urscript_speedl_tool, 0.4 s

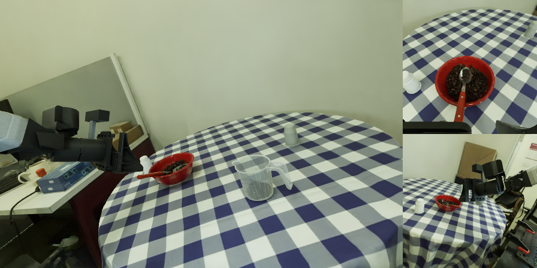R -270 208 535, 56 51 65, 75 1 -66, 74. Camera 334, -9 30 95, 96 29 0

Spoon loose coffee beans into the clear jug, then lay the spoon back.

speedl(in_tool([-0.009, -0.012, 0.014, -0.03, 0.02, 0.02]), a=5)
rq_move(0)
